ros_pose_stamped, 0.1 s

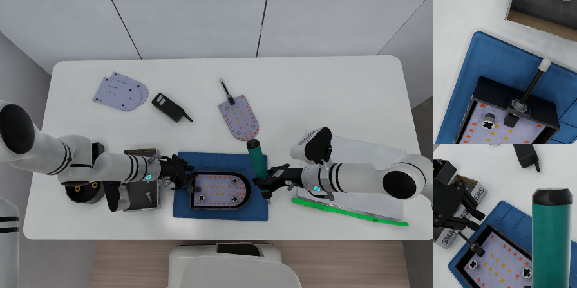R 283 -95 128, 12 62 -77, 64 -64 -42, 32. L 302 96 85, 11 -57 -82, 91 39 -15, 16. Camera 157 -2 852, 28 4 -96, 2 -100 -3
right_pose: {position: {x: 0.2834, y: -0.0946, z: 0.1276}, orientation: {x: -0.891, y: -0.304, z: -0.166, w: 0.294}}
right_gripper: {position: 0.0320}
left_pose: {position: {x: 0.3022, y: 0.0962, z: 0.0850}, orientation: {x: 0.505, y: 0.808, z: -0.221, w: 0.209}}
left_gripper: {position: 0.0164}

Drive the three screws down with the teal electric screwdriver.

right_pose: {position: {x: 0.2839, y: -0.0799, z: 0.1407}, orientation: {x: -0.854, y: -0.335, z: -0.228, w: 0.326}}
right_gripper: {position: 0.0000}
left_pose: {position: {x: 0.3033, y: 0.0974, z: 0.0852}, orientation: {x: 0.667, y: 0.681, z: -0.167, w: 0.252}}
left_gripper: {position: 0.0158}
